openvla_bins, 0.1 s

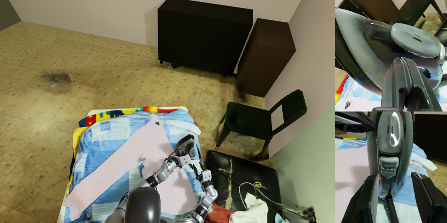R 175 315 1005, -34 -73 59, 94 -25 24, 33. L 112 242 1006, 66 -30 69, 37 93 5, 0. Camera 1107, 3 -63 -78

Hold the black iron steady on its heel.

128 128 128 128 128 128 104 128 128 129 128 128 128 0
